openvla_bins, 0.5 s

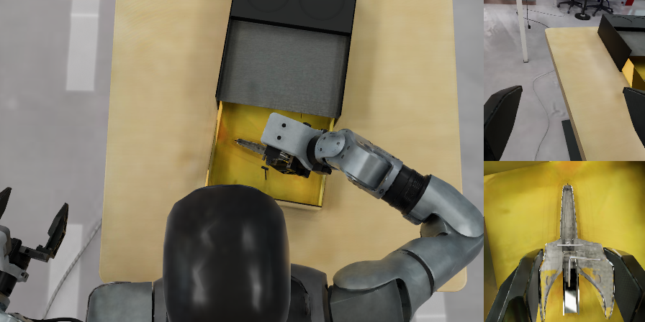R 62 -19 1000, -53 -4 85, 38 -91 20, 44. L -290 59 845, 29 -85 44, 96 26 -13, 82. Camera 1027, 0 -20 -98

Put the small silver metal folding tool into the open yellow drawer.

128 128 128 128 129 127 255 128 128 128 128 128 128 255
